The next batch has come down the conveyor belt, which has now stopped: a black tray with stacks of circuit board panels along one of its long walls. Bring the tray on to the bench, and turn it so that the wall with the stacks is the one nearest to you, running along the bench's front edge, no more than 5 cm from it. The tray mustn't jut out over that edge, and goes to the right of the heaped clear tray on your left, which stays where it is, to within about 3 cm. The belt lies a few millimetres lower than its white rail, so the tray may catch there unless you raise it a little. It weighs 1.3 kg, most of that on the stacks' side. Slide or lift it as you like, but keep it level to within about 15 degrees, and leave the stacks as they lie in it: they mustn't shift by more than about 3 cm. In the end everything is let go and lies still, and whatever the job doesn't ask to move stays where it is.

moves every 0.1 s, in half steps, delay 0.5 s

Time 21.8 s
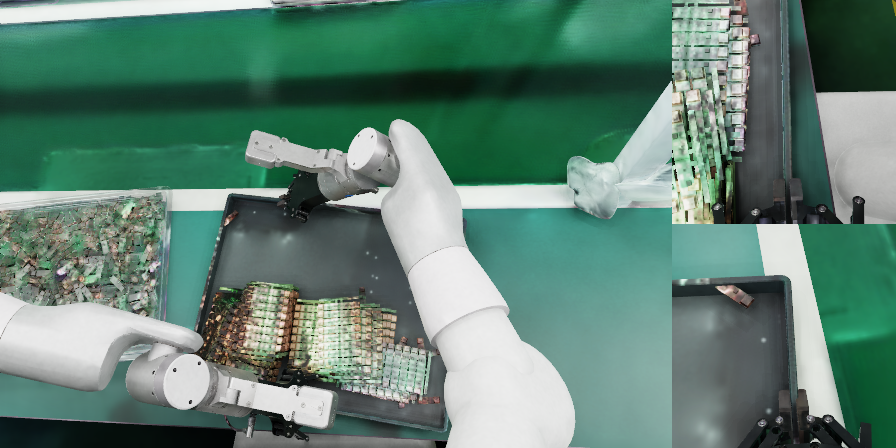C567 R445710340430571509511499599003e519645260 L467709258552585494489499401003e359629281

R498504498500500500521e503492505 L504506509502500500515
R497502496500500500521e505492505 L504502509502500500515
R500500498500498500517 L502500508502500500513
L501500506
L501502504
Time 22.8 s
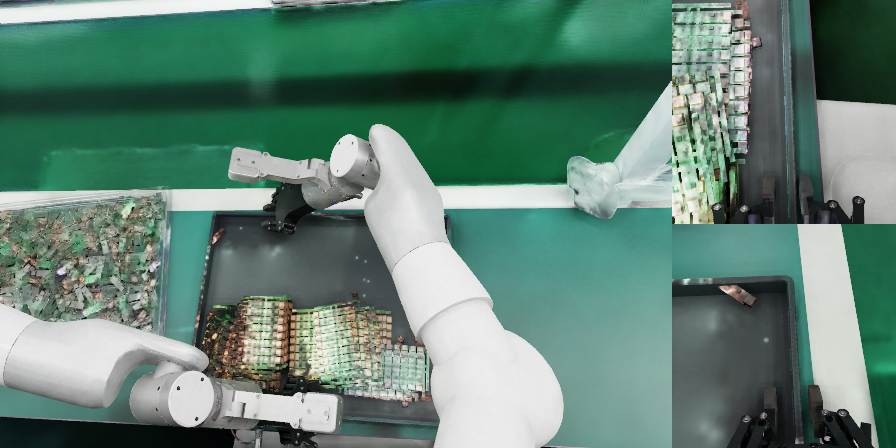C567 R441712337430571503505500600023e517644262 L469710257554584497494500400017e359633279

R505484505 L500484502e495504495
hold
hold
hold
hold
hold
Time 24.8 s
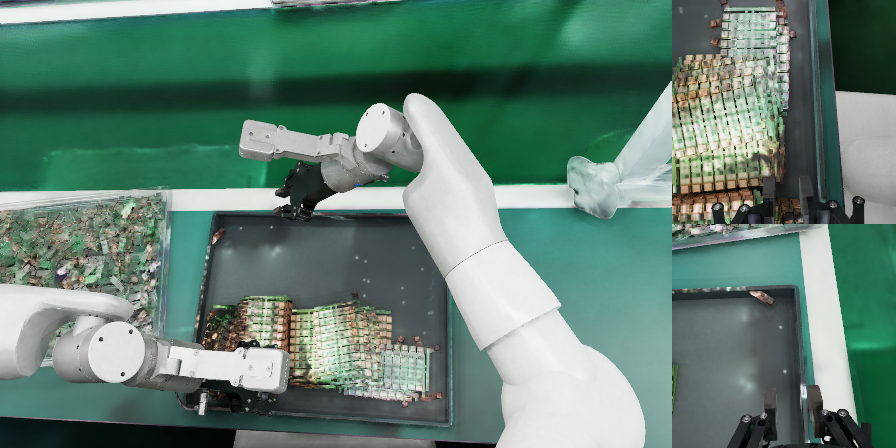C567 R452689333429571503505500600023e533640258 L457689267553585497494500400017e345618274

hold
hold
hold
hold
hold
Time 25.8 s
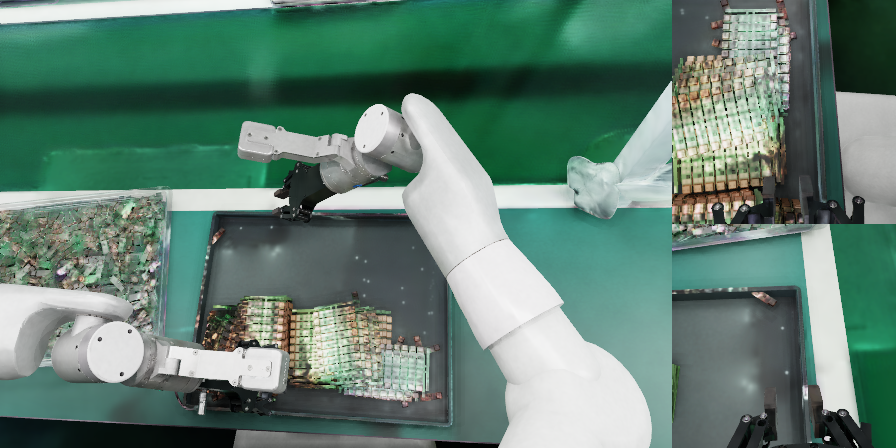C567 R451689333430571503504500600023e534639258 L457689267553584497494500400017e345618274

hold
hold
hold
hold
hold
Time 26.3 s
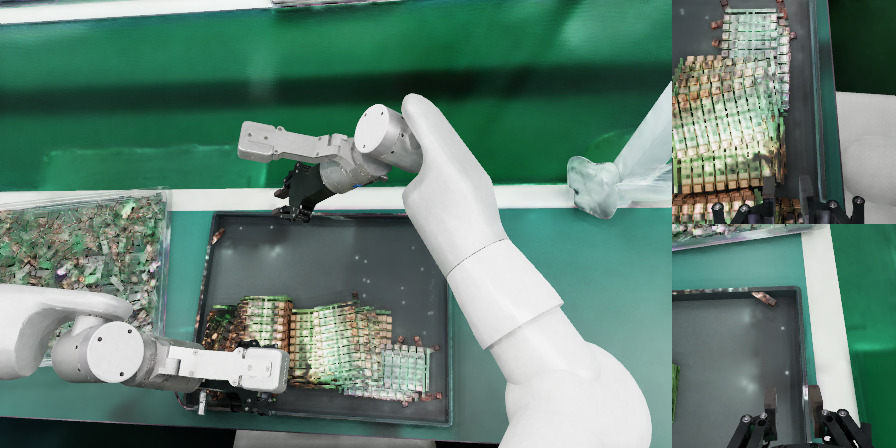C567 R451689333430571503504500600023e534639258 L457689267553584497494500400017e345618274

done
